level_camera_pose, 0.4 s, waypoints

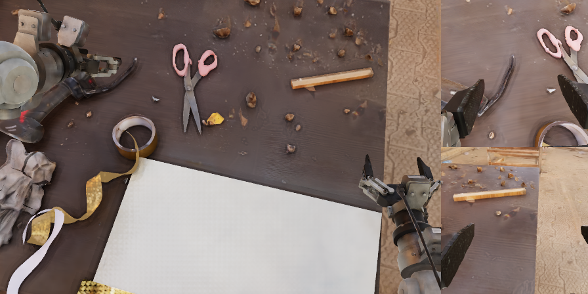R 342 813 375, 5 29 96, 100 -2 -5, 100. L -238 737 560, 23 74 63, 95 -3 -31, 71. Camera 917, 0 90 44, 100 0 0
R585703344505529596600498495100 L440684390523574563595497469071

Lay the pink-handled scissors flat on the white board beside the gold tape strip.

R593702342506529595600498495100 L463696398510582556599499485056
